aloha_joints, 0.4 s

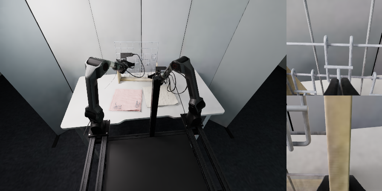R joints 34 124 -57 56 -47 -27, 475 -148 88, 91 -11 -41, -12 -99 0, 11. L joints -31 108 -65 -64 -30 51, 495 126 214, 93 -5 -37, -6 -100 -2, 2. Camera -487 81 780, 71 -8 -70, -11 -99 0
[-0.538, 1.878, -1.129, -1.124, -0.519, 0.888, 0.02, 0.597, 2.160, -1.000, 0.971, -0.818, -0.465, 0.11]

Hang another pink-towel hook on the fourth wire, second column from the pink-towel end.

[-0.537, 1.872, -1.114, -1.115, -0.515, 0.881, 0.00, 0.602, 2.158, -0.999, 0.973, -0.819, -0.466, 0.00]
